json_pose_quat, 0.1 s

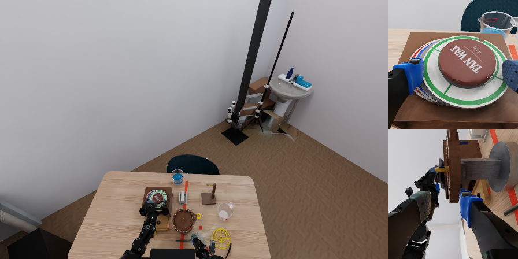R 184 -69 123, 85 52 -7, -6 -4 -100, 35. L 365 163 157, 95 3 -30, 3 -100 -1, 89. Camera -54 -70 1204, 71 1 -71, 2 -100 1
{"right": {"position": [0.184, -0.069, 0.123], "rotation": [0.594, -0.640, 0.357, -0.332], "gripper": 0.035}, "left": {"position": [0.365, 0.163, 0.157], "rotation": [0.013, -0.806, -0.011, -0.592], "gripper": 0.089}}

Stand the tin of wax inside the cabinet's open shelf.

{"right": {"gripper": 0.036}, "left": {"position": [0.373, 0.161, 0.156], "rotation": [0.010, -0.804, -0.010, -0.594], "gripper": 0.090}}
